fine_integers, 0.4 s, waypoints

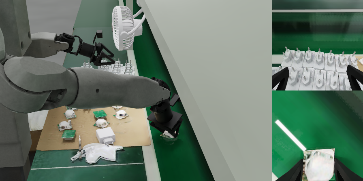R 631 -206 18, 30 29 -91, 70 -71 0, 47. L 443 235 133, 93 -1 -37, -1 -100 0, 89. Camera 423 -1192 678, 8 89 -44, 100 -9 0
63136,-20630,1808,-27002,-11111,-5889,4655,44289,23542,13274,25969,-51,17565,8901

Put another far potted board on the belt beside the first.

62957,-21146,1273,-27111,-11064,-5751,6662,44289,23542,13274,25969,-51,17565,8901
